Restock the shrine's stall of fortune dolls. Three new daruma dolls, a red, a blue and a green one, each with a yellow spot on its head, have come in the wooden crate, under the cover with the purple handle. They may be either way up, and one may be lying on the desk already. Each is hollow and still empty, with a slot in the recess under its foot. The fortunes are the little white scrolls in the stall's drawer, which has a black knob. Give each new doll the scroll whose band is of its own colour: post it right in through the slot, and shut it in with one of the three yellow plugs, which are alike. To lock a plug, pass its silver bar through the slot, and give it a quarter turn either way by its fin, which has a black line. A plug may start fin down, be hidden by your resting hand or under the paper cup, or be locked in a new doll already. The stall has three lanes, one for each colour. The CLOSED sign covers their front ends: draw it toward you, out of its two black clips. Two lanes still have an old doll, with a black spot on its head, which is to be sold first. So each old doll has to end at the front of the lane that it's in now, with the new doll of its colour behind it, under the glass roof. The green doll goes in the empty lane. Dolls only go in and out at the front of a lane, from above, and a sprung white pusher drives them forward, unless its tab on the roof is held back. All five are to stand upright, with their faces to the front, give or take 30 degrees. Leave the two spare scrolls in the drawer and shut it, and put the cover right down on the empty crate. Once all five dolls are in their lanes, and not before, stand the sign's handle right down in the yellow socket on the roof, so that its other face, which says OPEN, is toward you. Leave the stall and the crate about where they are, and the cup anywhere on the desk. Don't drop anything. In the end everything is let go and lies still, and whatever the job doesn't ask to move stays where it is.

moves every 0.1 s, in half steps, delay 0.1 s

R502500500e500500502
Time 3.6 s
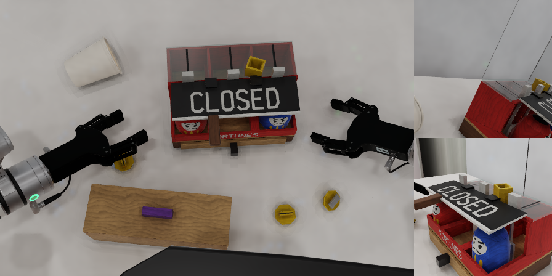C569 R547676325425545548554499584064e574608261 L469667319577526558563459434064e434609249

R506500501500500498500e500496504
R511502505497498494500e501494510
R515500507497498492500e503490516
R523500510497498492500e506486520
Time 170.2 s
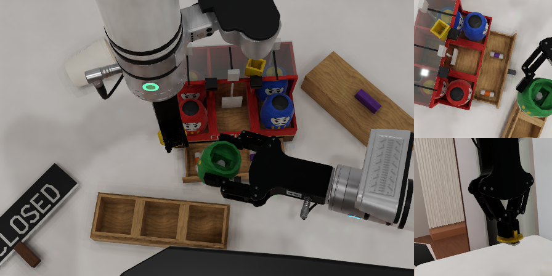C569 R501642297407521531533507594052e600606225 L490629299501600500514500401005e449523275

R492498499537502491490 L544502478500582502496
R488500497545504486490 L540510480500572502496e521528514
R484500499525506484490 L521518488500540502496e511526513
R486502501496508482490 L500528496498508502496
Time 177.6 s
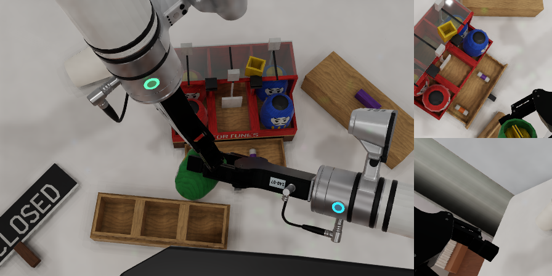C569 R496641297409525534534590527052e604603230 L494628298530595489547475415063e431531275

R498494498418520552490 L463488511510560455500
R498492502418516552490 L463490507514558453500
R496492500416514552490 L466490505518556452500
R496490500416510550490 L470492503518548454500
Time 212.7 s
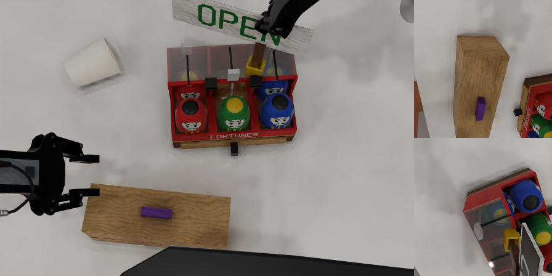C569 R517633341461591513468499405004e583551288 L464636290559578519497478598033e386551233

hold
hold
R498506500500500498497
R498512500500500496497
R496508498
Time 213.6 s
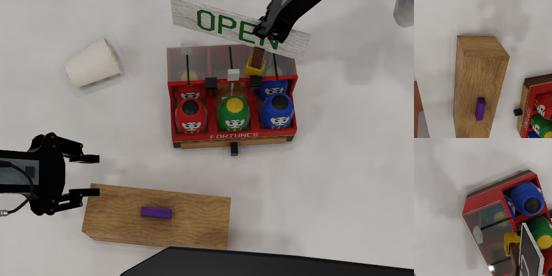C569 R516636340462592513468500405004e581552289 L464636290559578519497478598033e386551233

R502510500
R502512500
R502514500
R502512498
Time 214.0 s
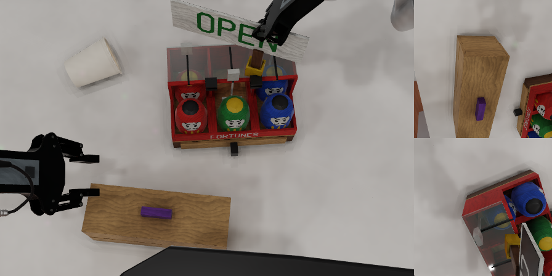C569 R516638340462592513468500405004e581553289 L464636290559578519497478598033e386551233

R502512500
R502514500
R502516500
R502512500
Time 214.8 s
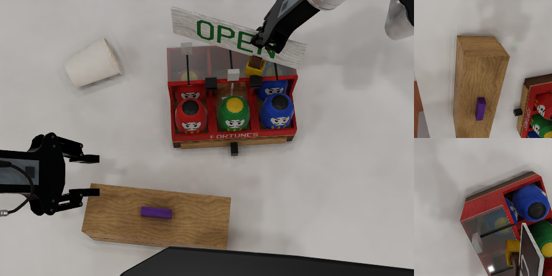C569 R516642340462592513468500405004e581555289 L464636290559578519497478598033e386551233

R502508500
R502506500
R502506500
R502506500
R500500500
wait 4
R500500500500500500519
R500500500500500500519
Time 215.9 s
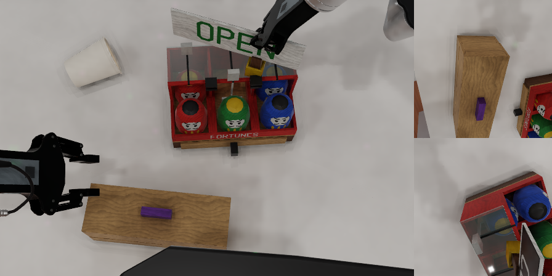C569 R516642340462592513468500405007e581555289 L464636290559578519497478598033e386551233

R500500500500500500515
hold
hold
hold
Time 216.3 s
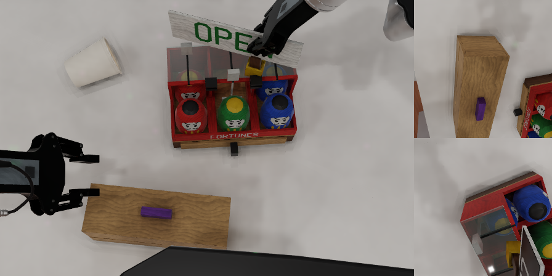C569 R516642340462592513468500405022e581555289 L464636290559578519497478598033e386551233

hold
R504492498
R508482497
R520456496
R526434494
R530428495
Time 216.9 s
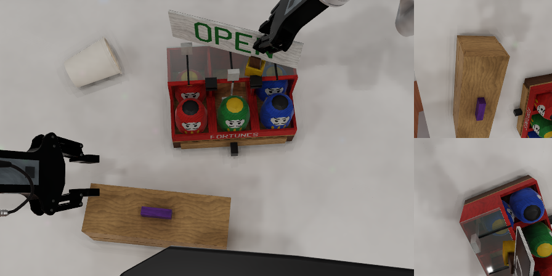C569 R519635339462592512468499405022e584551288 L464636290559578519497478598033e386551233

R530432495
R522450498
R512468499
R504484498
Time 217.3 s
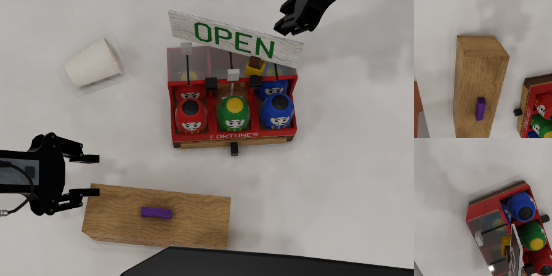C569 R524625338462592513468500405022e588545286 L464636290559578519497478598033e386551233

R500492500
hold
hold
hold
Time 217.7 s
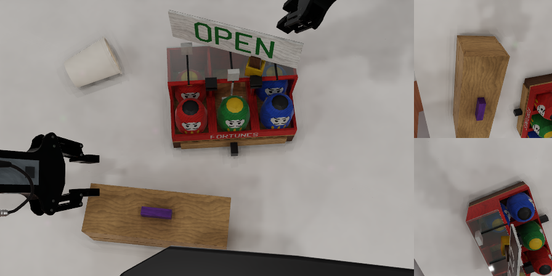C569 R524624338462592513468500405022e588545286 L464636290559578519497478598033e386551233

hold
hold
hold
hold
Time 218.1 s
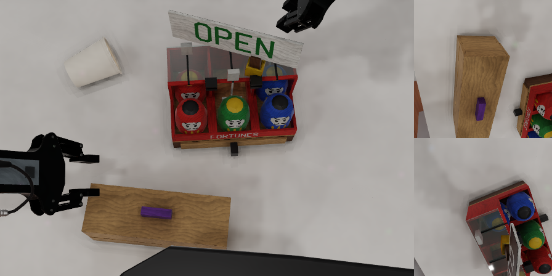C569 R524624338462592513468500405022e588545286 L464636290559578519497478598033e386551233

hold
hold
hold
hold
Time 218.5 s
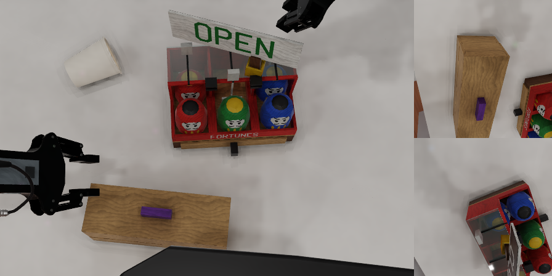C569 R524624338462592513468500405022e588545286 L464636290559578519497478598033e386551233

hold
hold
hold
hold
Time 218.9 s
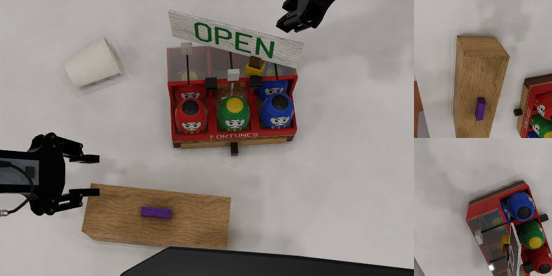C569 R524624338462592513468500405022e588545286 L464636290559578519497478598033e386551233

done
